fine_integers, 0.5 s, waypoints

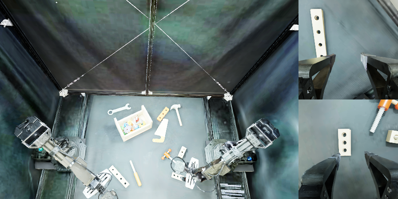R -110 -211 89, 10 32 -94, 95 -31 -1, 41. L -173 229 107, -7 -11 -99, -72 70 -3, 42. Camera -225 26 1227, 45 -3 -89, 1 -100 4
-11023,-21080,8928,-23565,-17018,-4049,4113,-17303,22861,10682,11760,-27898,1169,4172

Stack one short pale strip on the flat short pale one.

done
